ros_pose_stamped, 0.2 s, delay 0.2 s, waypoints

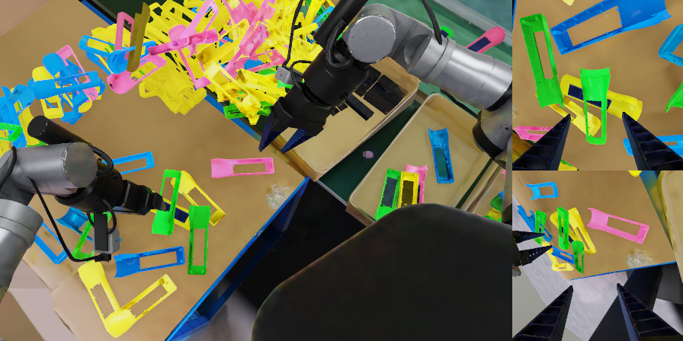R 377 -154 238, 5 62 -79, -24 -76 -61, 61. L 433 133 142, -15 -19 -97, 61 75 -24, 68. Camera 153 28 878, 29 -18 -94, -53 -85 0
right_pose: {position: {x: 0.3770, y: -0.1543, z: 0.2378}, orientation: {x: -0.937, y: 0.122, z: 0.018, w: 0.327}}
right_gripper: {position: 0.0612}
left_pose: {position: {x: 0.4332, y: 0.1334, z: 0.1424}, orientation: {x: -0.334, y: -0.935, z: 0.115, w: 0.040}}
left_gripper: {position: 0.0683}

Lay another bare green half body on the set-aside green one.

right_pose: {position: {x: 0.3770, y: -0.1536, z: 0.2384}, orientation: {x: -0.936, y: 0.122, z: 0.018, w: 0.329}}
right_gripper: {position: 0.0622}
left_pose: {position: {x: 0.4279, y: 0.1283, z: 0.1129}, orientation: {x: -0.332, y: -0.935, z: 0.115, w: 0.039}}
left_gripper: {position: 0.0685}
